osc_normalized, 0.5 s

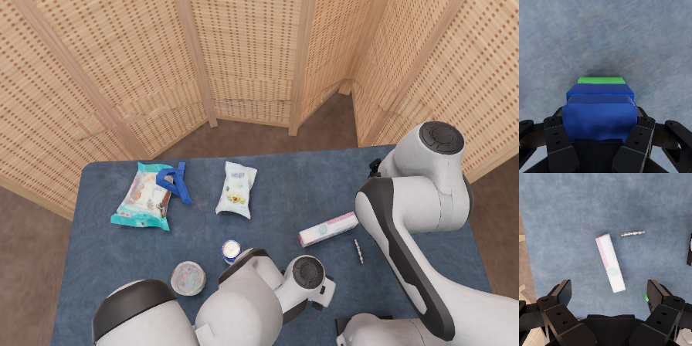R 337 -239 339, 4 1 -100, -100 0 -4, 85. L 158 -43 69, -1 0 -100, -87 48 1, 61. Camera 78 54 1122, 40 -1 -91, -5 -100 -1

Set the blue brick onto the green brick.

[0.000, 0.000, 0.000, 0.000, 0.000, 0.000, -1.00, -0.001, 0.002, -0.026, 0.000, 0.000, 0.000, 0.51]
